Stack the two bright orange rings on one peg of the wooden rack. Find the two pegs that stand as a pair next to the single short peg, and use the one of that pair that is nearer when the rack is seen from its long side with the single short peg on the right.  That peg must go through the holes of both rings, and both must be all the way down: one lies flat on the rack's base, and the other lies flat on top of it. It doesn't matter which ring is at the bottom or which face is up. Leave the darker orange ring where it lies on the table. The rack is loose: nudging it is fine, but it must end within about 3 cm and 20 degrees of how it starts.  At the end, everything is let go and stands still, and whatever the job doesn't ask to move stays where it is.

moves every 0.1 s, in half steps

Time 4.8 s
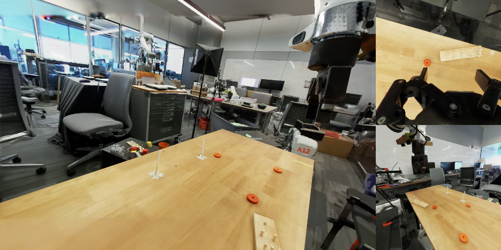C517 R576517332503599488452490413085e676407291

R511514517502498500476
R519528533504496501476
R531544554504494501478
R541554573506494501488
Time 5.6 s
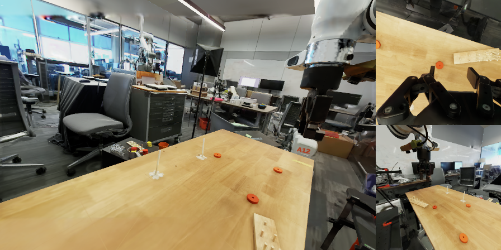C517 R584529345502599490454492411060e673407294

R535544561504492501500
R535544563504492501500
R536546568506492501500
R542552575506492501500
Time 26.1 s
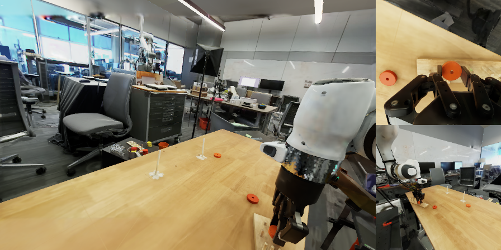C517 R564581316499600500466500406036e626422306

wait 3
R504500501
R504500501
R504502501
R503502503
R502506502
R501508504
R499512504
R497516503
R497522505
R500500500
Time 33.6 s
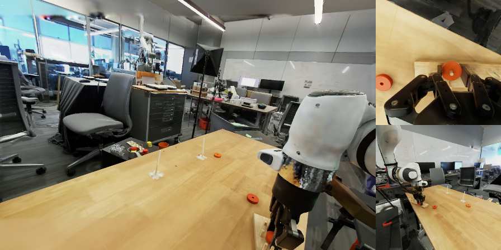C517 R564586316499600500467499406037e622425307

R500500500500500500511
R500498500500500500511
R500498500500500500505
R502492500
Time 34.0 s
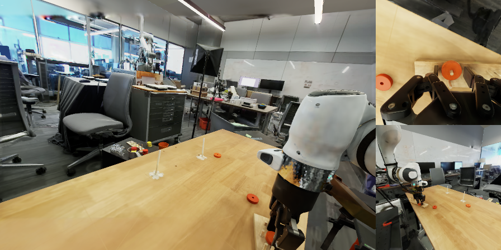C517 R564586316499600500467499406048e622425307

R502486498
R506470499
R509458498
R510438500500500498513
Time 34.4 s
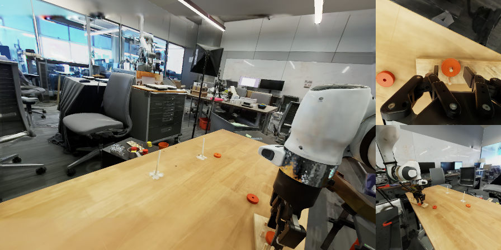C517 R564583316499600500467499406049e625423306

R510424502498500498513
R503430530498500498510
R500440555
R499458567
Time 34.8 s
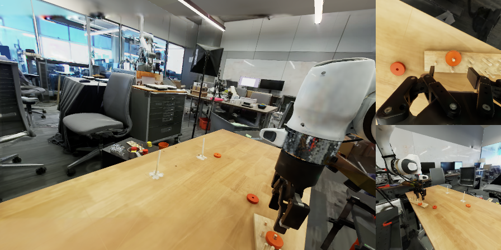C517 R563573320499600501467500406061e633418306

R496480579
R489494586
R481504592
R479508573
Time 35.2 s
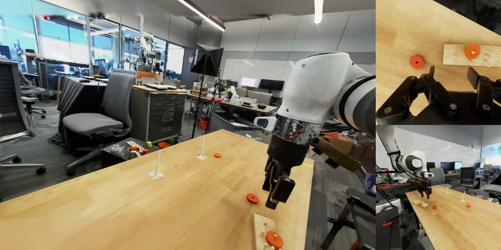C517 R563570333498600501467500406061e636417309

R476514577
R473520580
R473522592
R474522578
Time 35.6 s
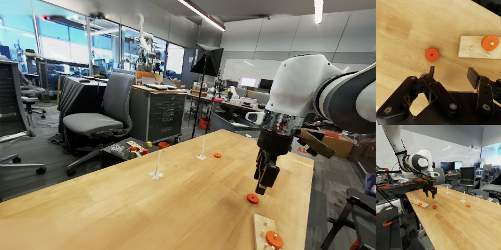C517 R562569344498600501467500406061e634418313

R475522582
R473522584
R472522594
R474522578
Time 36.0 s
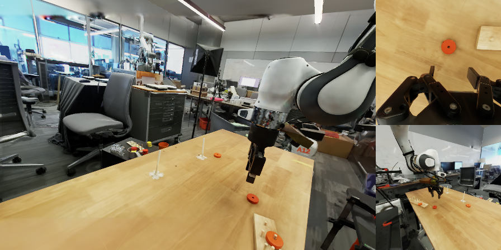C517 R560570355498600501467500406061e632421318

R475524582
R474524586
R472524596
R473524580
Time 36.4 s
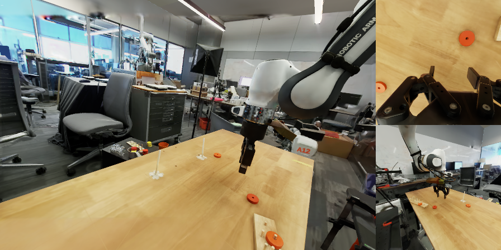C517 R558570367499600501467500406061e630424322

R475524582
R472526586
R472526596
R475526581
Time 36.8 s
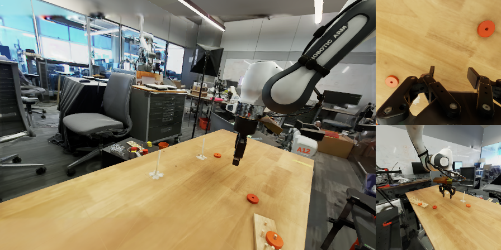C517 R556570379499600501467501406061e628427327

R474528584
R474528586
R470528596
R473526580
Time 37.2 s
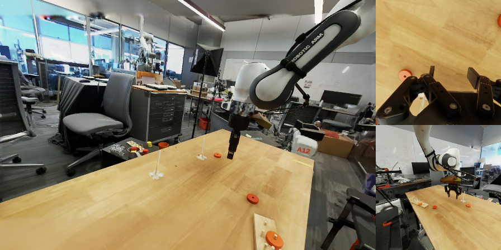C517 R554571390499600501467501406061e627432332

R474528584
R474530588
R471530598
R473530582
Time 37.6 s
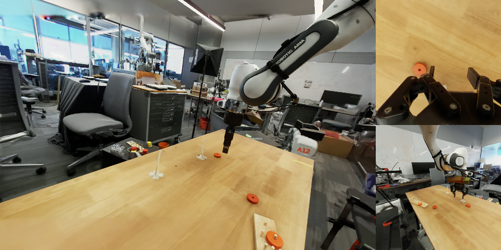C517 R552571401499600501467501406061e625436337

R473540582
R473548584
R473554584
R476552577
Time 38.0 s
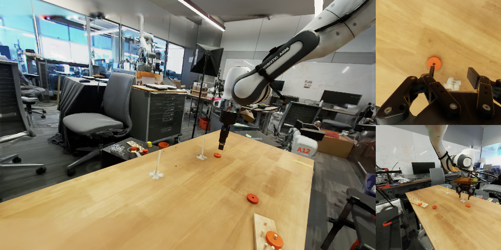C517 R550573413499600501466501406061e623443343

R478560561
R480562545
R482562533
R484558525
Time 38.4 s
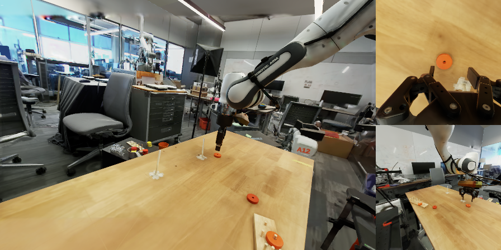C517 R549578419500600501466501406061e621450347

R487552520
R490546518
R490542516
R493540515
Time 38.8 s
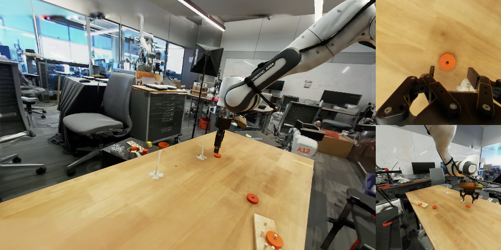C517 R548582420500600501467501406061e620453348

R496536507
R502530502
R502526500
R500524502
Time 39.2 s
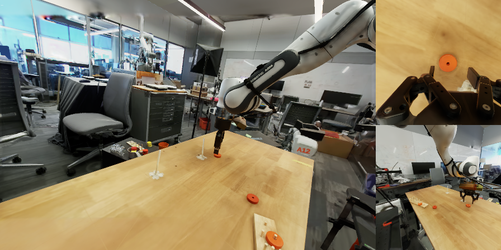C517 R548583420500600501467500406061e620454348

R500524502
R500524502
R500524502
R500524502
R499522504
R499516506
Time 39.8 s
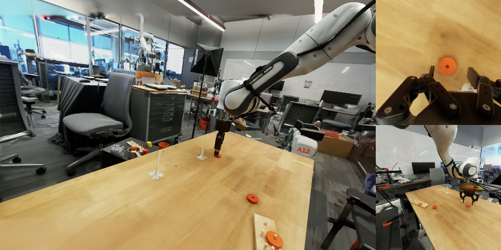C517 R549585420500600499467499406061e620455349

R496510507
R494502507
R495498503
R498496502
